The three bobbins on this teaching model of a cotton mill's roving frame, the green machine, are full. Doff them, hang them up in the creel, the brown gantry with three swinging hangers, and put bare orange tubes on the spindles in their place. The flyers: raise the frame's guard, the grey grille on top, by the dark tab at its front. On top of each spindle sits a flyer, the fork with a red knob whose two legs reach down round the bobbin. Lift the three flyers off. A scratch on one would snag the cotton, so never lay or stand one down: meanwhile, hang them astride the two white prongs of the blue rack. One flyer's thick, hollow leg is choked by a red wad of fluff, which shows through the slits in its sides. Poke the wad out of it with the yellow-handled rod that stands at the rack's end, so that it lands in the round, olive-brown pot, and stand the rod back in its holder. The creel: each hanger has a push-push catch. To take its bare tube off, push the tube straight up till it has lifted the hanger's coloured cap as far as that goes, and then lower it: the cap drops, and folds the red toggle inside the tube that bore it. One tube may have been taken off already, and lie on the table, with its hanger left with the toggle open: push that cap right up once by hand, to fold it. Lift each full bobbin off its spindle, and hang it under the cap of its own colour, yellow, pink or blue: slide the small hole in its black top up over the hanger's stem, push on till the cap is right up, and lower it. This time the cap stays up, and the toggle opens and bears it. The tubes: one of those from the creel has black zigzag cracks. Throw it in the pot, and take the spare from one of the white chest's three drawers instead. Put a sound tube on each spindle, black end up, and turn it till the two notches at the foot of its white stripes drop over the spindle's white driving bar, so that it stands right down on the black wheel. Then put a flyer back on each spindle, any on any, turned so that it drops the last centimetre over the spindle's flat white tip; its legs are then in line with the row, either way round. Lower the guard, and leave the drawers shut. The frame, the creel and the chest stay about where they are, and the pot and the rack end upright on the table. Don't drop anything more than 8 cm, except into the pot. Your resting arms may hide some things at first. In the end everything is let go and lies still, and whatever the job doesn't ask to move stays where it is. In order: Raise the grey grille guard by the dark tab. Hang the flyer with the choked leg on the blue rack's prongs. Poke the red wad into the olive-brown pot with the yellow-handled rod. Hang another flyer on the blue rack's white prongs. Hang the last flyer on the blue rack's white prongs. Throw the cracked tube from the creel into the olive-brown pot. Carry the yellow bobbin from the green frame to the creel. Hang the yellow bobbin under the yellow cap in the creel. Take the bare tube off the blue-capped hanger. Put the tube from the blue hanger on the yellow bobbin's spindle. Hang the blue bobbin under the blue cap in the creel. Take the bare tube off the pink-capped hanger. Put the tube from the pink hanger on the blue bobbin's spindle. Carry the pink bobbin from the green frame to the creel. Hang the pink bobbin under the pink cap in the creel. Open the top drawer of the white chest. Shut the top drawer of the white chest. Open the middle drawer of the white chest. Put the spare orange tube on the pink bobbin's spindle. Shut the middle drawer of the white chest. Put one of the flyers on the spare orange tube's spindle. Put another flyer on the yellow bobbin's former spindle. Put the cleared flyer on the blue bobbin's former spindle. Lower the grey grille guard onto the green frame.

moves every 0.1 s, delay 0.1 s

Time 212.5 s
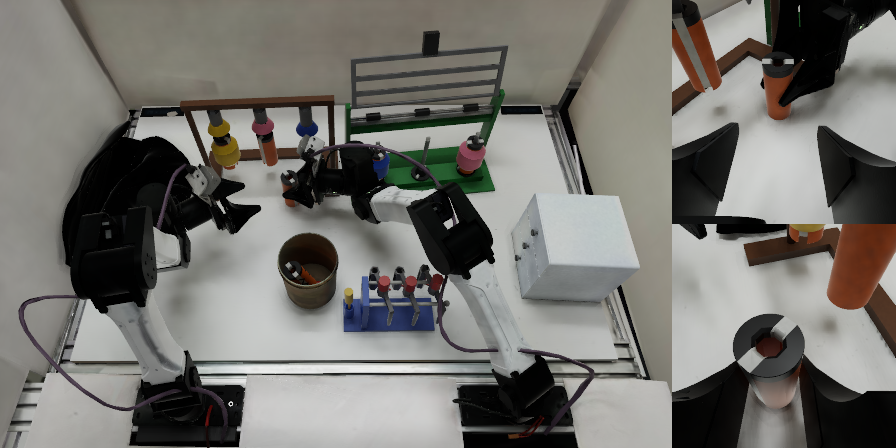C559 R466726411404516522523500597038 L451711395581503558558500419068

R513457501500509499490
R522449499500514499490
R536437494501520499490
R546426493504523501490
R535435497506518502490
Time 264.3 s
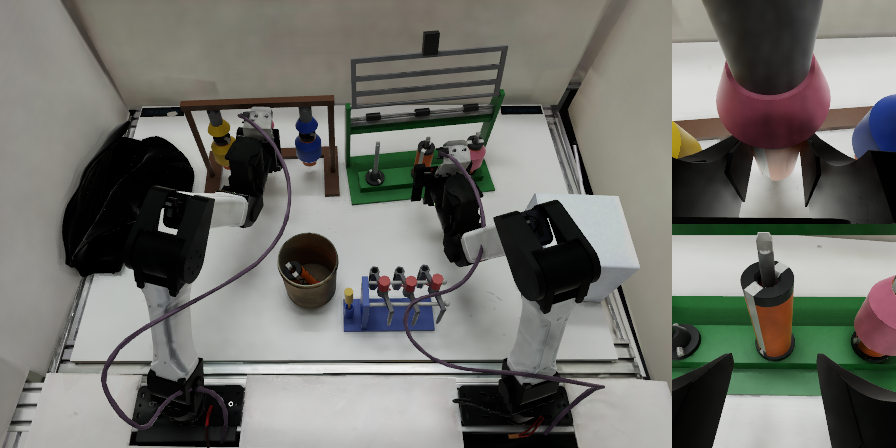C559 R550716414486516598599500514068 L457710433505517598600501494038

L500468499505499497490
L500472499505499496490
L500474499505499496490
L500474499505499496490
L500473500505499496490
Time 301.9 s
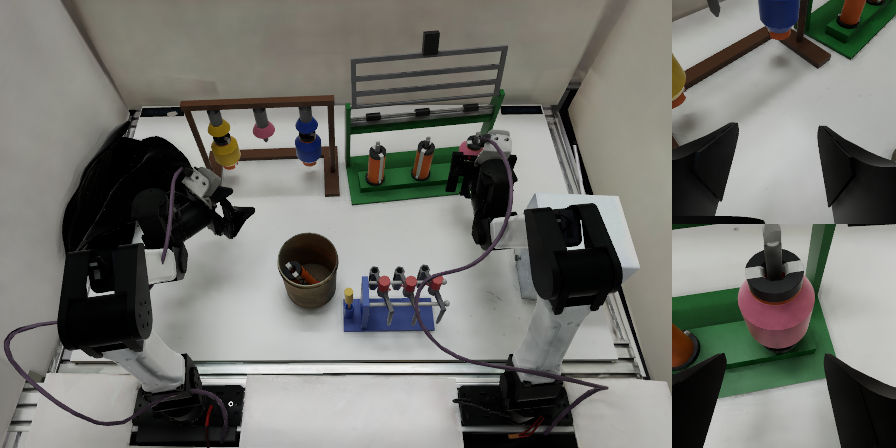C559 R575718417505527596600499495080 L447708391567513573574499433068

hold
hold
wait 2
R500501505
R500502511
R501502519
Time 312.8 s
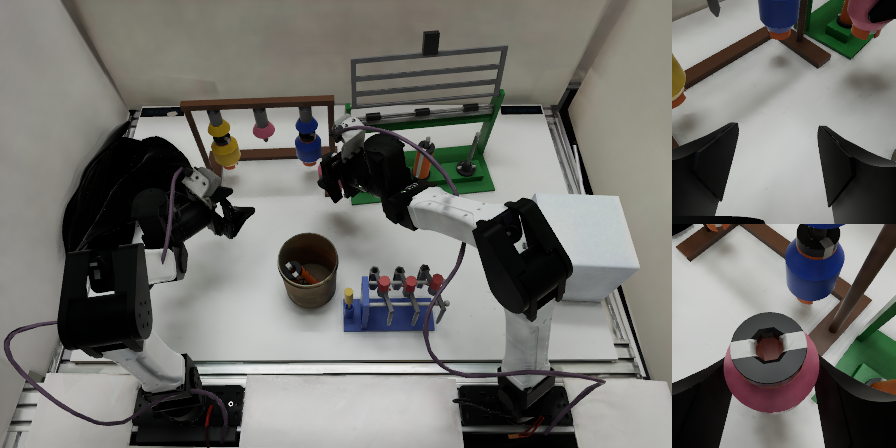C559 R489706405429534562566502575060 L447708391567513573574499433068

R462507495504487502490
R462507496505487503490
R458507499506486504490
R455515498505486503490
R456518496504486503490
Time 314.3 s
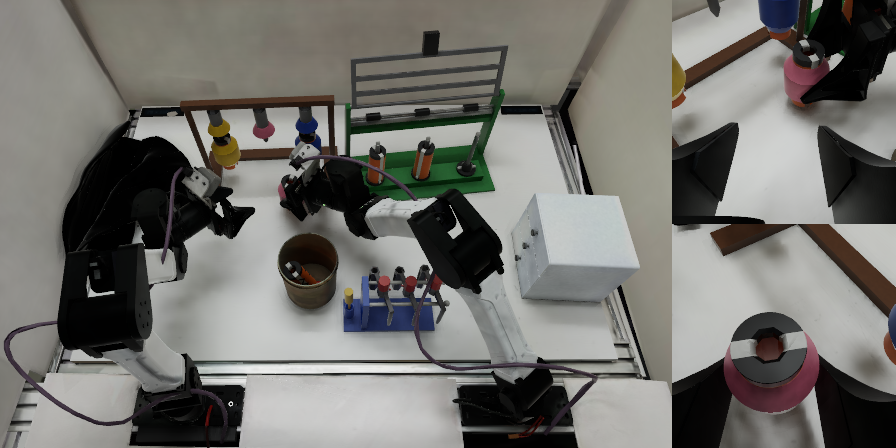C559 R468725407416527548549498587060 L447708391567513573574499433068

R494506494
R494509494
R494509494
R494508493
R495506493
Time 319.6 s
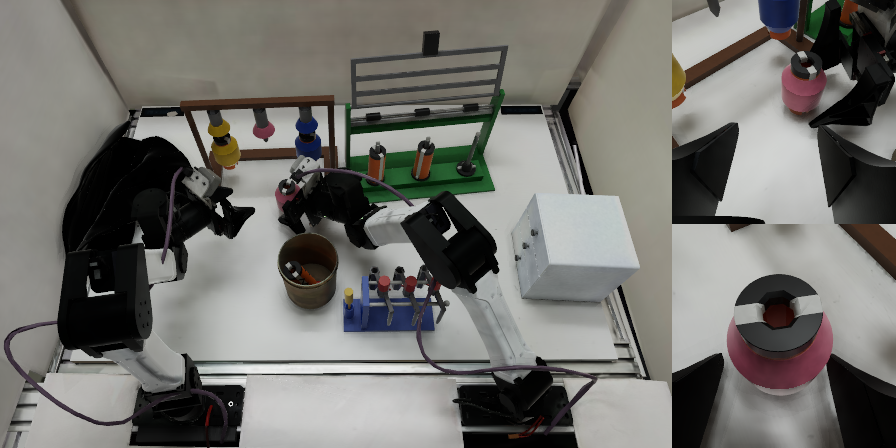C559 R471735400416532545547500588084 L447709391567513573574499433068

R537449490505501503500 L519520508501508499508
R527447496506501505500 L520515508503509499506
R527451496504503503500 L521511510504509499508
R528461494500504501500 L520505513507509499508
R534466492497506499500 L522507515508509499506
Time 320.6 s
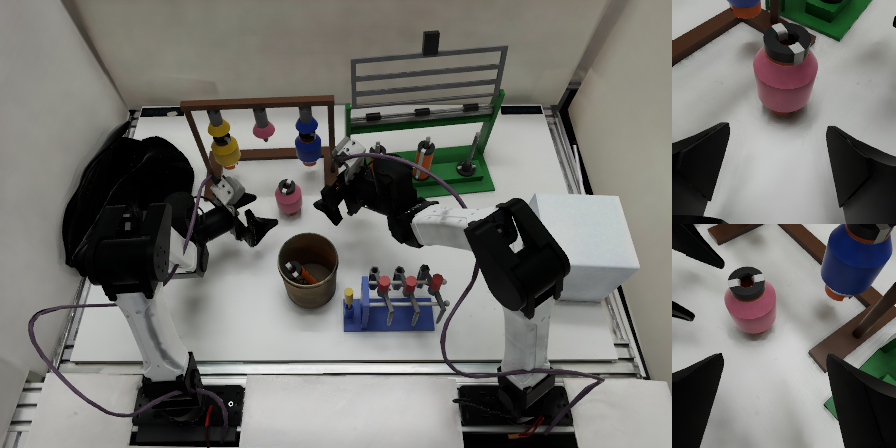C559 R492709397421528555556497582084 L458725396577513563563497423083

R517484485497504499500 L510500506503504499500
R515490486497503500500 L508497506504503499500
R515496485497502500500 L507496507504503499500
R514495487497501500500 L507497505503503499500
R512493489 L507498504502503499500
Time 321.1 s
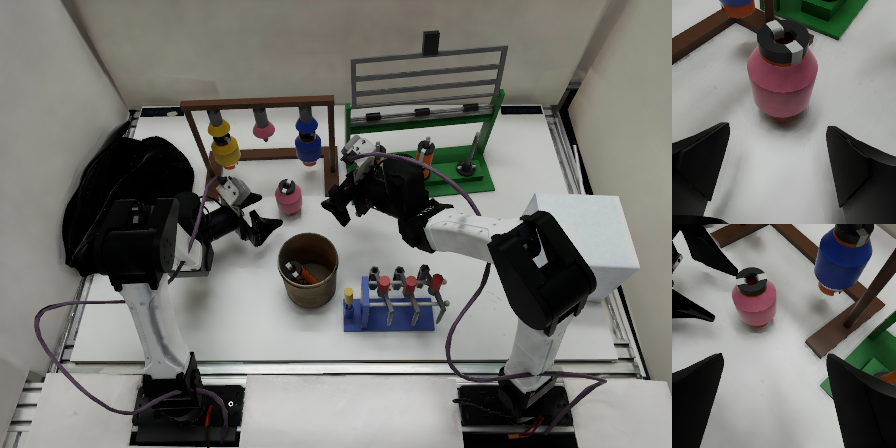C559 R496704393423527557558496581084 L460727397578512561562498421083

R509492491 L506497504502503499500
R509493491498501501500 L506496504502503499500
R510495490 L505496503502502499500
R512496490498501501500 L505496502502502499500
R511495492 L504496502
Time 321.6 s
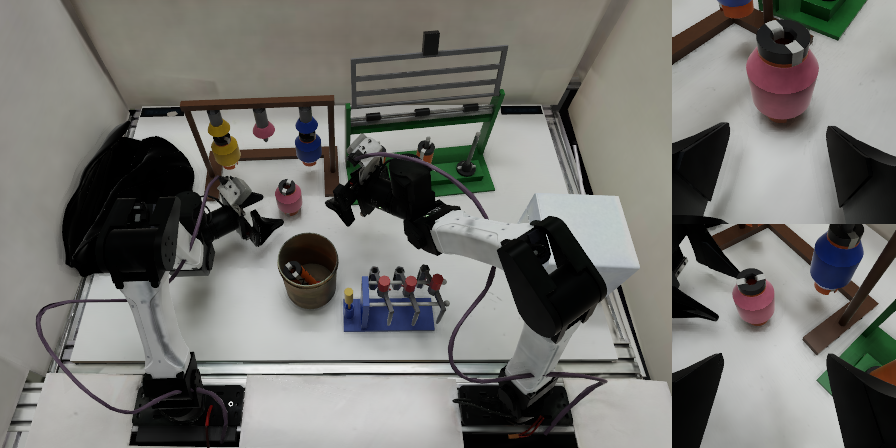C559 R498701393423526558559496580084 L460727397579512561561498421083

R508496493 L504496502
R505497494 L504497502
R503498493 L503497502
R503498493 L502498501
R503498493 L500500500
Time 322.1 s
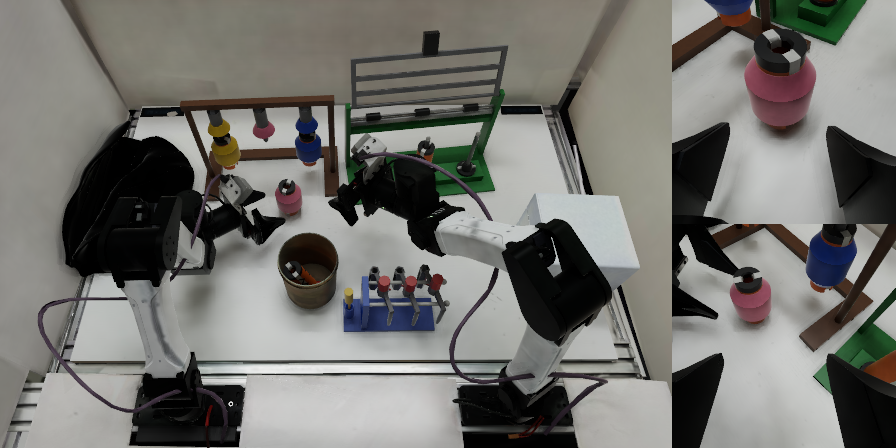C559 R500700392423526559560496580084 L462726398580510559560499420083

R503498494
R502499495
R501502497
R501504498
R500504499
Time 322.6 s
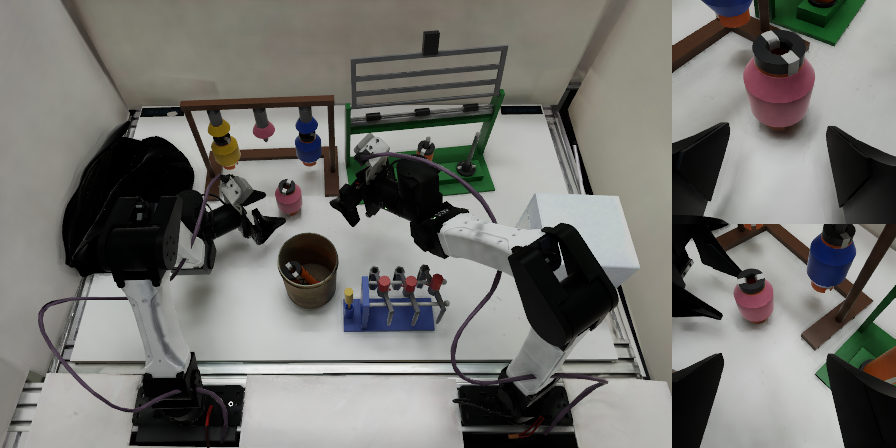C559 R500699391423525559560497580084 L462726398580510559560499420083

R500503499
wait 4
L503501505500498500500
L506502509
L513502514500497500500
L517501517500497500500
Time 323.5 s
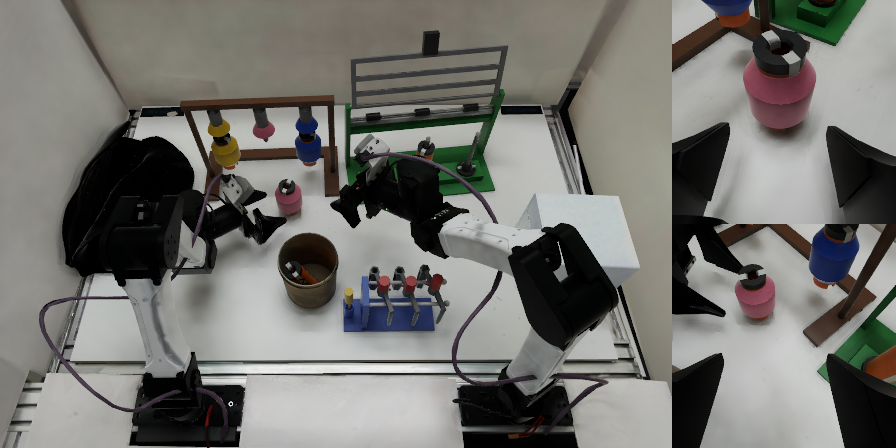C559 R501700391423526558560498580084 L463726399580510559559499420083

L516500516500497500500
L513501514500497500500
L509502512499497500500
L508503510499497500500
L508502509499497501500
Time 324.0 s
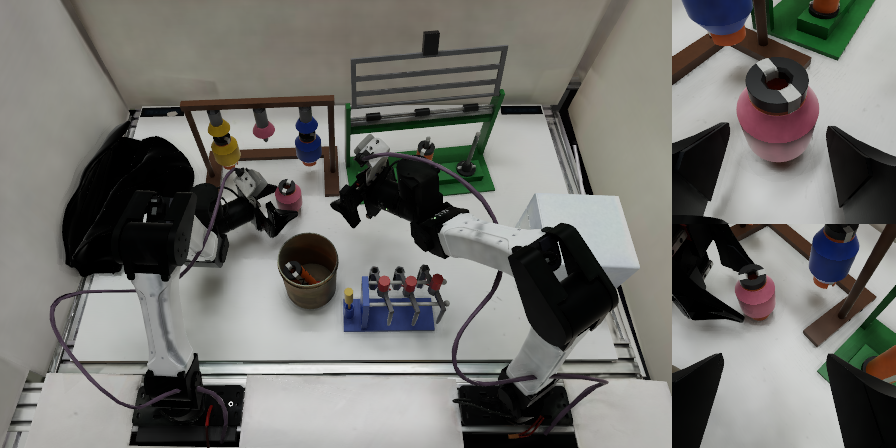C559 R501700391423526558560498580084 L469726404580509559559500419083

L506502507499497501500
L506503506
L506504506498498500500
L506504506
L504504504498499500500
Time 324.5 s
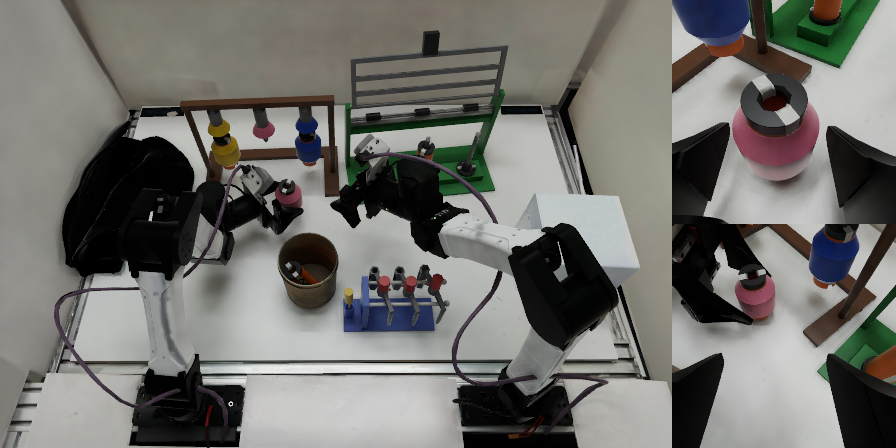C559 R501700391423526558560498580084 L472726405580509559559501419083

L502503502
L501503502
L501503501
L501503501
L501503502
L500503501498499501460
L500502501499499500460
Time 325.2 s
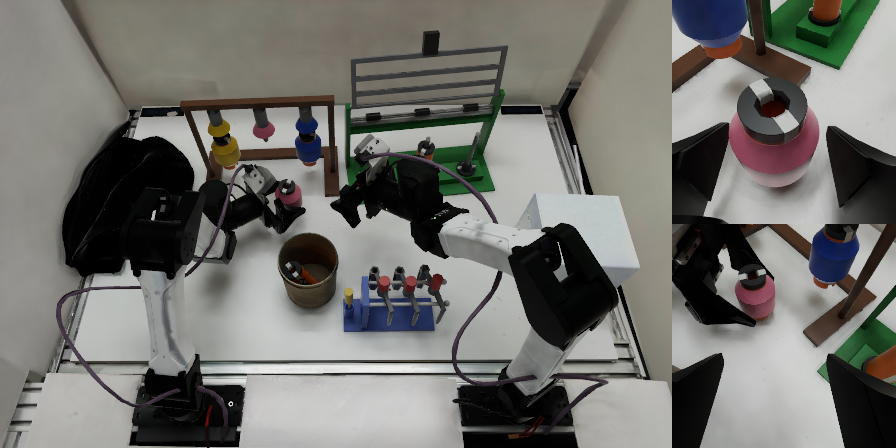C559 R501700391423526558560498580084 L473727405580509559559500419073

L499501501499499500460
L499501500500500500460
L500500500500500500460
L500500500500500500460
hold
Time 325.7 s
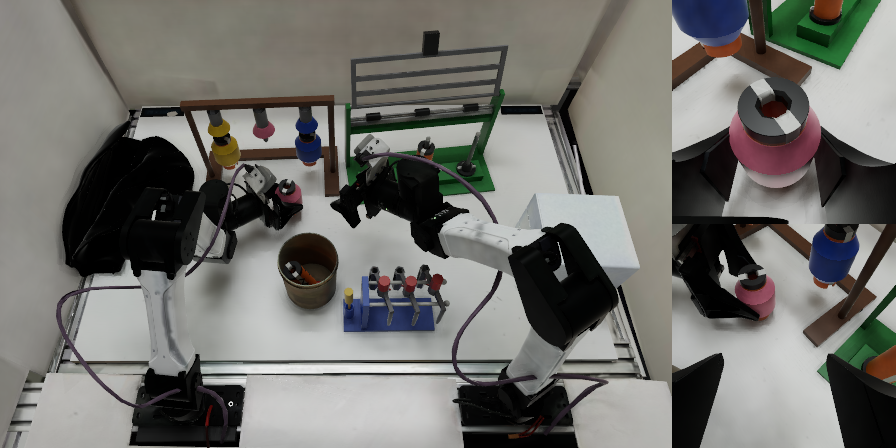C559 R501700391423526558560498580084 L473727406580510559559500420060

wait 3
L500496500
L499491500
L499482501500499500490
L498473502500498500490
L491466503500493500490
L484460505503489500490
L479463504504486500490
L476473500504484499490
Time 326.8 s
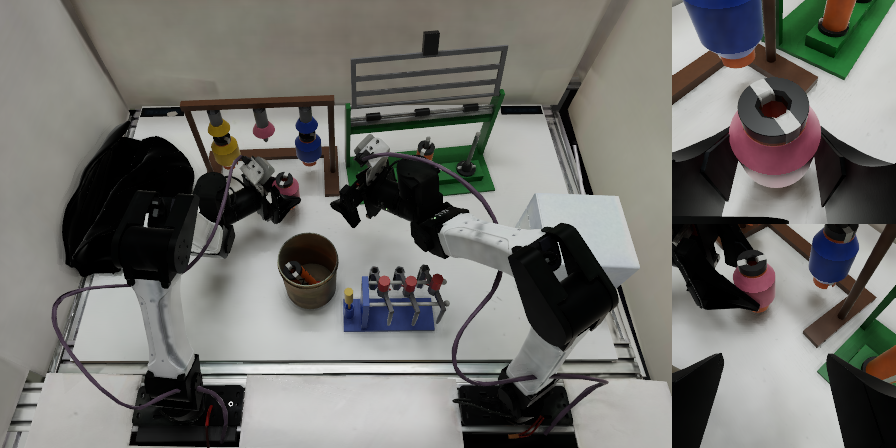C559 R501699391423526558560498580084 L471719408575510565565500424060

L481486495502486499490
L484492495502488499490
L488488498504490500490
L491482500506491500490
L492479501508491500490
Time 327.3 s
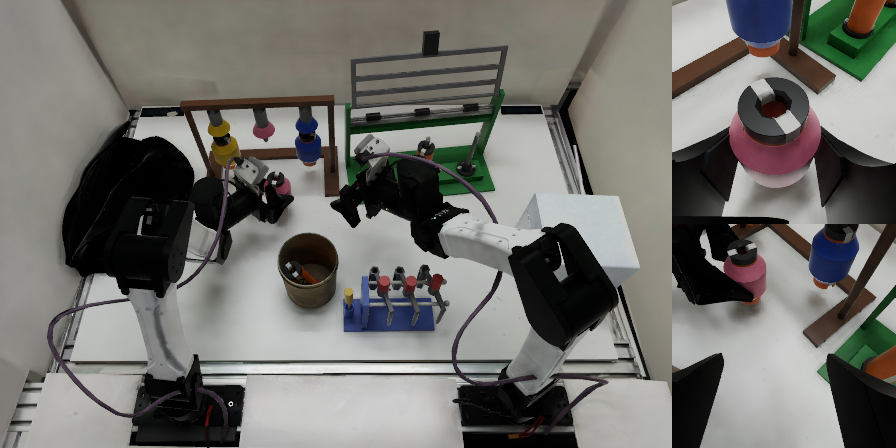C559 R501699391423526558560498580084 L466721407566514574575497434060

L492479501508490499490
L491480502508487499490
L488481504508484499490
L484480507508478499490
L481479509508474499490
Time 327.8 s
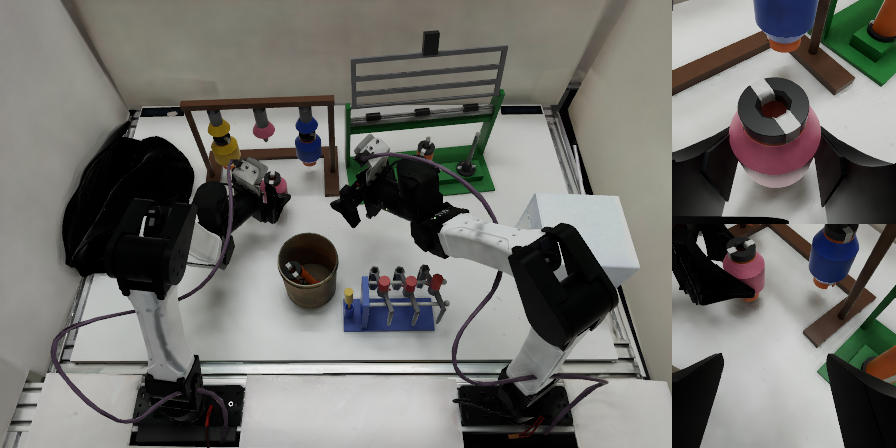C559 R501699391423526558560498580084 L463722408554515583584498446060

L479479512508472499490
L477478514509471499490
L476480514509472499490
L478484515508473499490
L481488515507475499490
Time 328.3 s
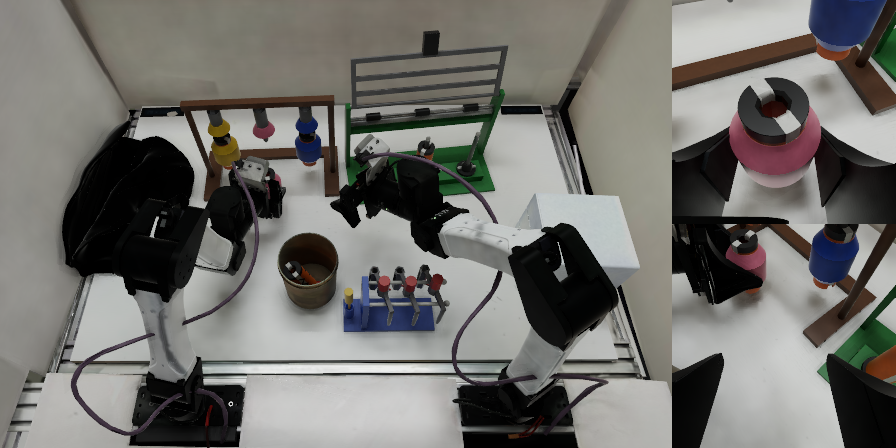C559 R501699391423526558560498580084 L458722412527515595596500473060

L484492517506477498490
L489492524507481498490
L493492528507485498490
L498491533507491498490
L502490531506496498490
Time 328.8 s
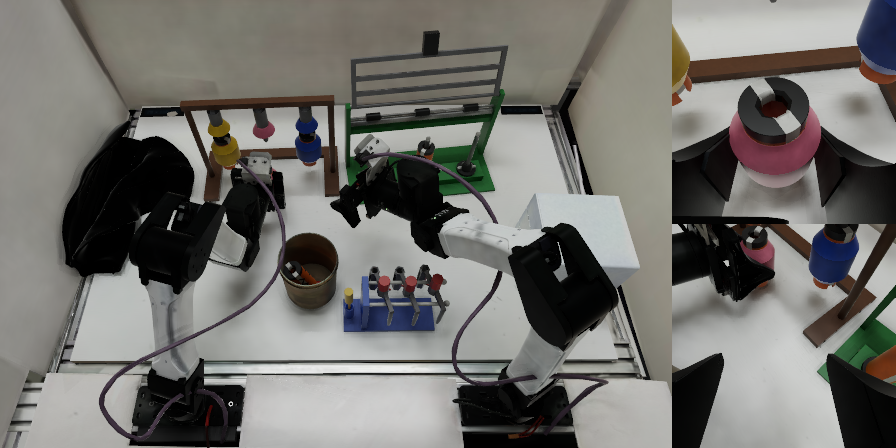C559 R501699391423526558560498580084 L456725420507513599600501493060

L503490524505499499490
L502491520504500499490
L499493518503500499490
L499494518
L500493515
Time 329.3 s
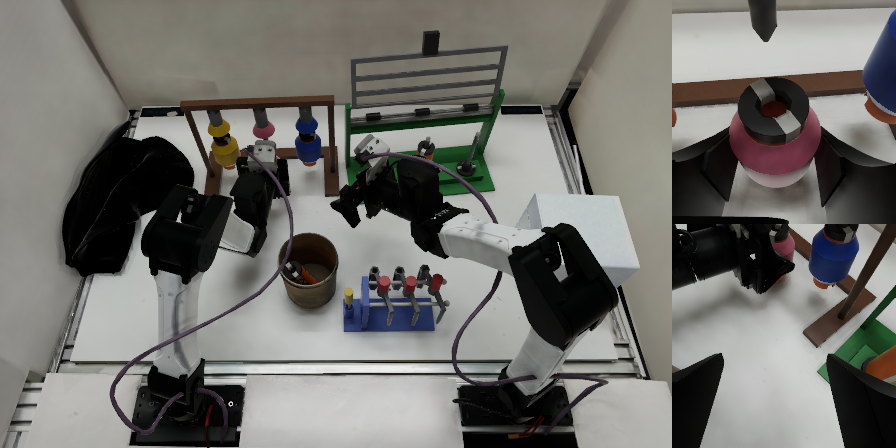C559 R501699391423526558560498580084 L458725428507512599600501493060

L498493513
L497492512503500499490
L497492513503500499490
L496492513503499499490
L495492512503499499490
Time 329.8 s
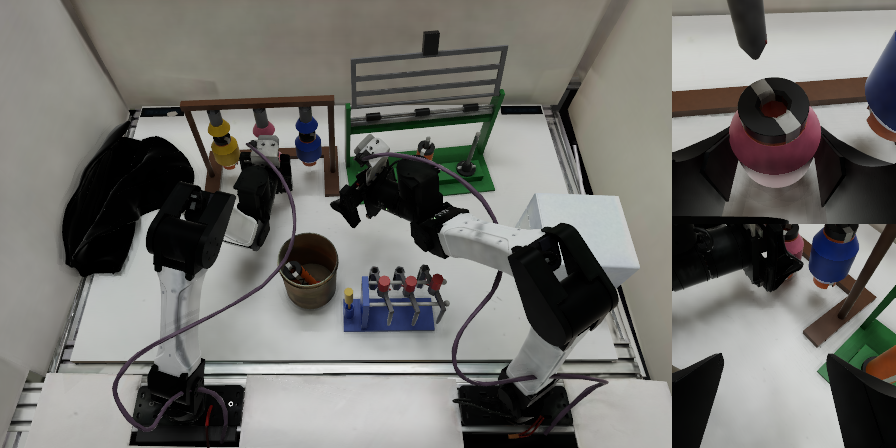C559 R501700391423526558560498580084 L459726431506512599600501493060

L495491509503500499490
L494491506504500499490
L494490505504500499490
L495490505504500499490
L496489504504500499490
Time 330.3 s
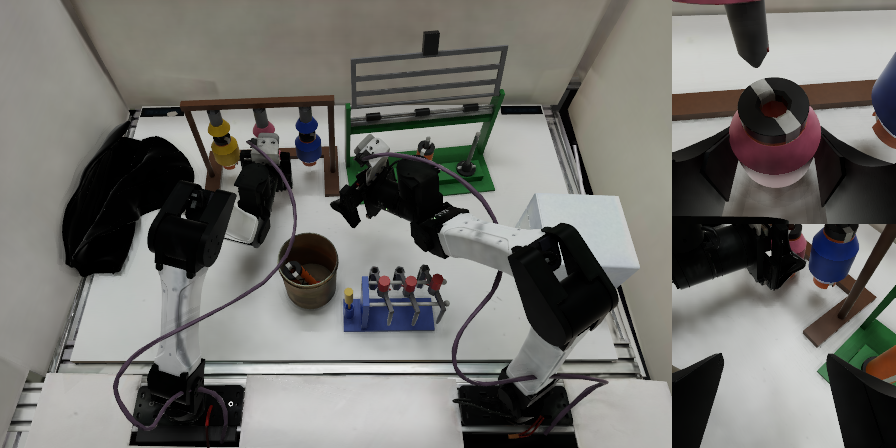C559 R501700391423526558560498580084 L458727432506513599600501494060

L497489504504500499490
L499489504504500499490
L501489503504500499490
L502491502503501499490
L501495501
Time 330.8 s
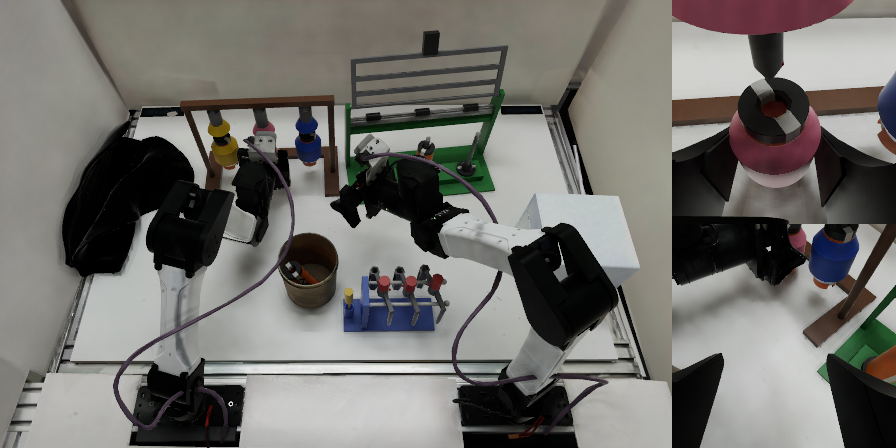C559 R501700391423526558560498580084 L457725433506510599600500494060

L501497500
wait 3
L499495500
L498491500
L498486500
L498482499
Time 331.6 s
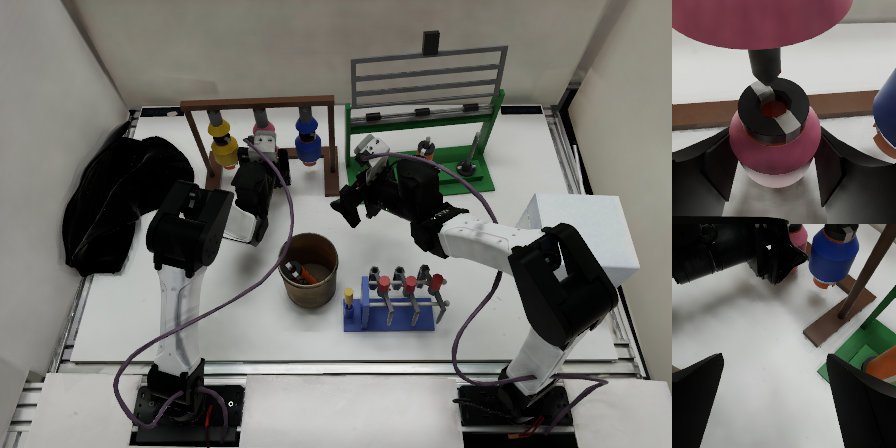C559 R501700391423526558560498580084 L457724434507509599600500493060

L499477499
L500473499
L500471498
L500472497
L500473497
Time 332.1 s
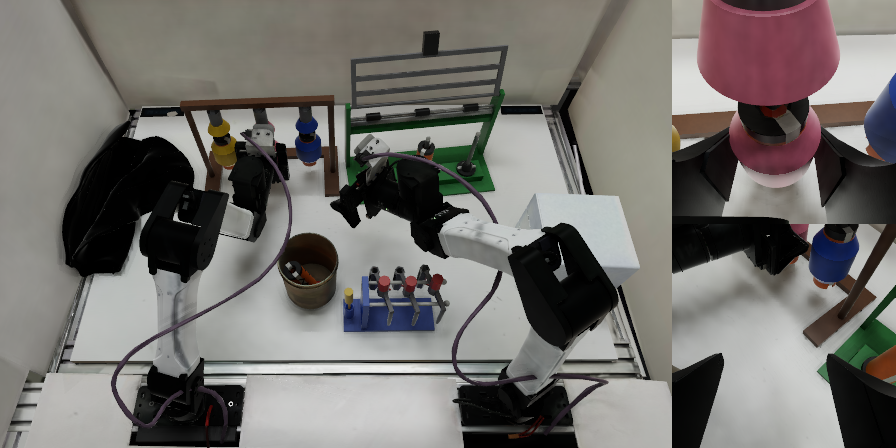C559 R501700391423526558560498580084 L457718434507508599600500493060

L500473496
L500473496
L500473496
L500474497
L501474499
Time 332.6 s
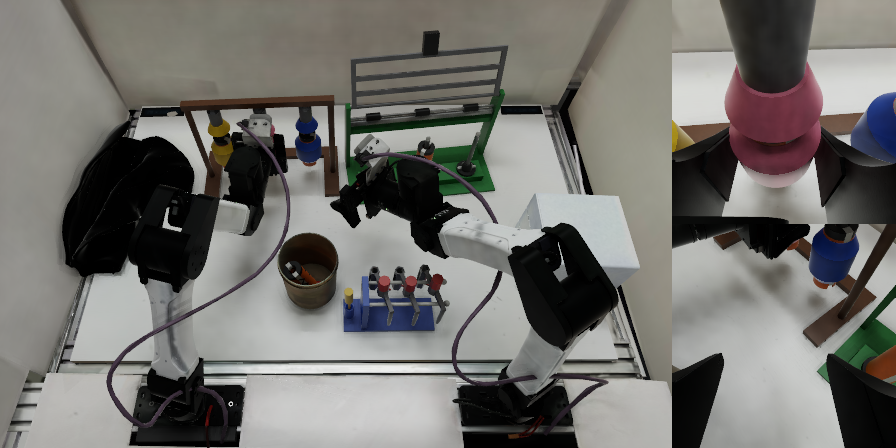C559 R501700391423526558560498580084 L457710433507509599600500493060

L501476499
L501472501
L501472500
L501472501503499499490
L501474501504499498490
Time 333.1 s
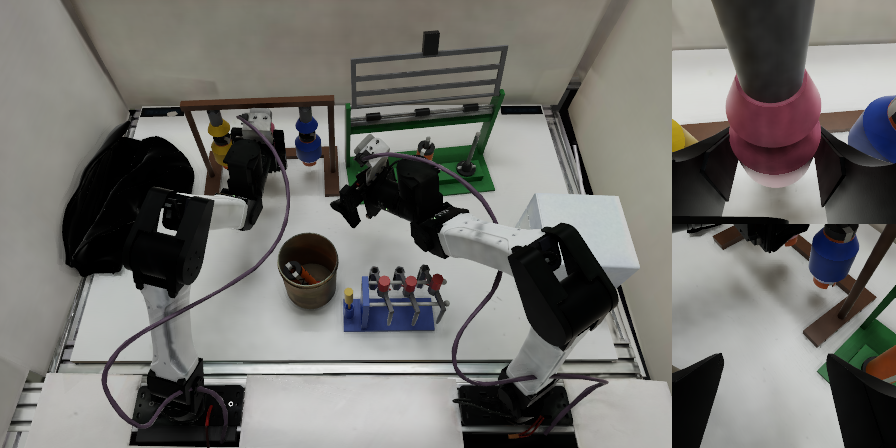C559 R501700391423526558560498580084 L457709432506513599600501493060

L501475501504499498490
L501475501505499498490
L501475501505499499490
L501476501505500499490
L501481501504500499490
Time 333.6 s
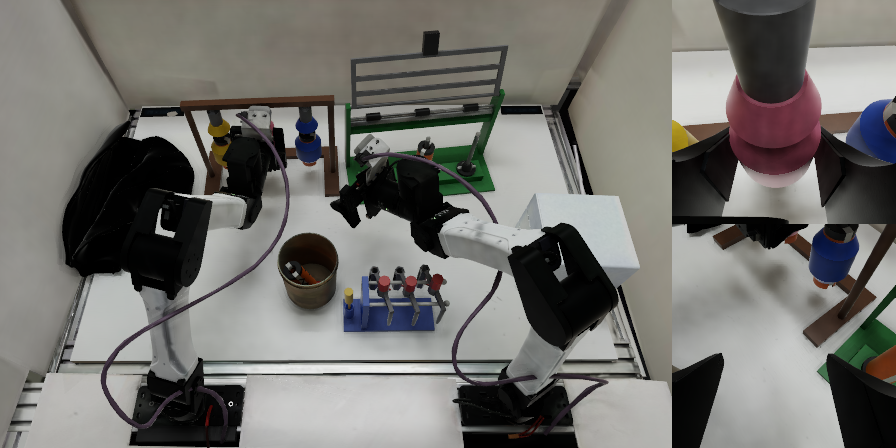C559 R501700391423526558560498580084 L457706432506512599600500493060

L502488501503500499490
L502491502503500499490
L501491502503500499490
L500491502503500499490
L500491502503500499490
L501491502503500499490
L501491502503500499490
L501491502503500499490
L500498502503500499490
L500503502
L500510501
L501516501
L501520501
L501523500
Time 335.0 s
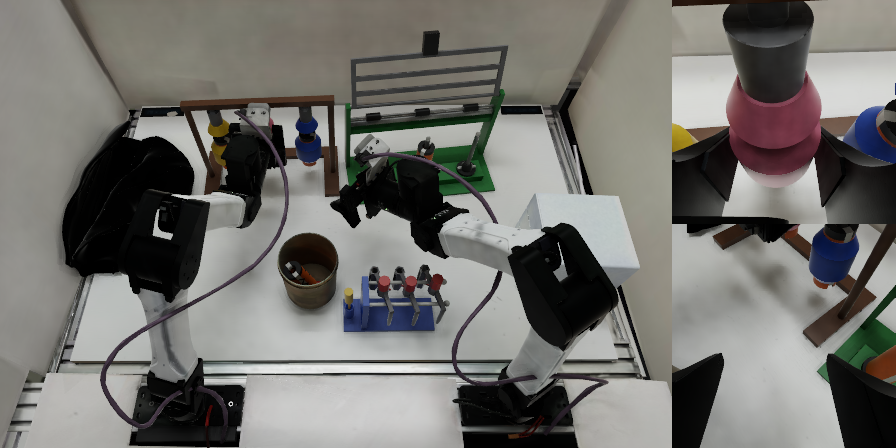C559 R501700391423526558560498580084 L457705433506511599600500494060

L500526499
L499529497
L499530496
L499533495
L499536493497500501490
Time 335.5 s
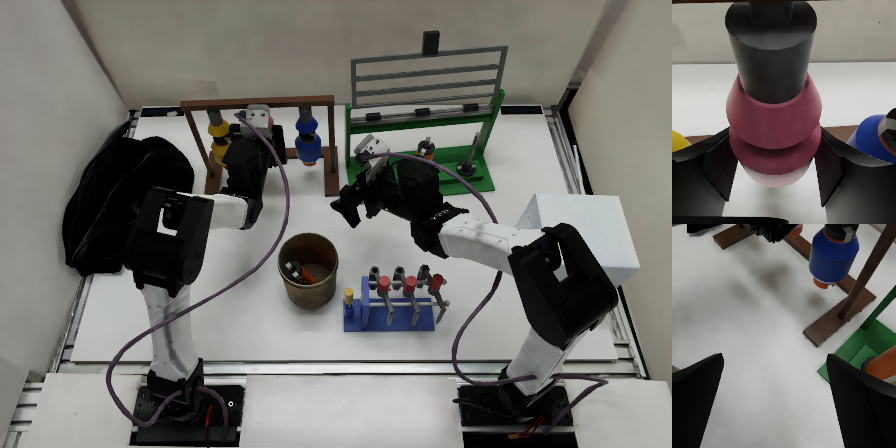C559 R501700391423526558560498580084 L457705434506506600600499494060

L499538493496500501490
L499538492495500501490
L498538492495500502490
L498538492494500502490
L498538492494500502490
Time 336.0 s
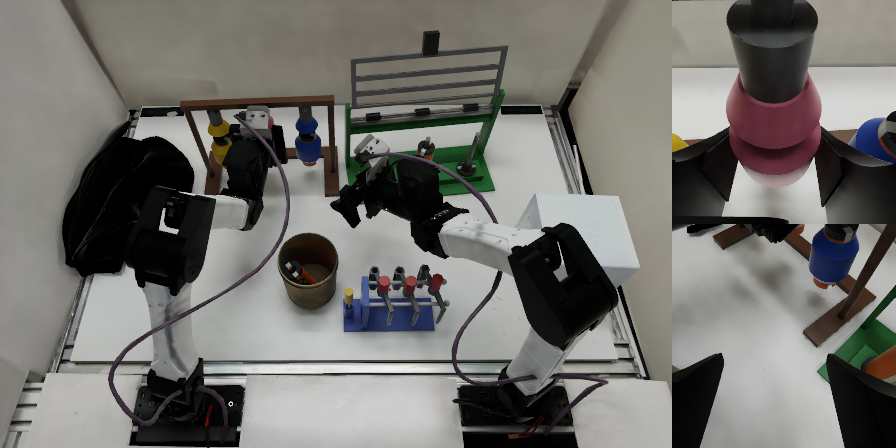C559 R501700391423526558560498580084 L457705434506504600600498494060

L498538492494500502490
L498538492493500502490
L498537492491500502490
L498531493491500503490
L498526495491500502490
